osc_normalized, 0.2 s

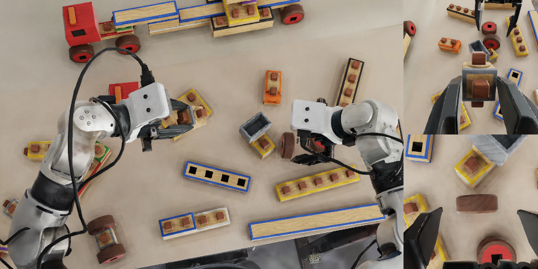R 328 -189 64, 10 49 -86, 98 -21 -1, 75. L 347 17 186, 16 -84 -51, -99 -12 -12, 31. Camera 70 17 929, 31 -3 -95, -10 -100 0

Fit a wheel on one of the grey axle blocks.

[-0.001, 0.005, -0.032, 0.003, 0.002, 0.014, -0.89, 0.000, 0.000, 0.000, 0.000, 0.000, 0.000, 1.00]
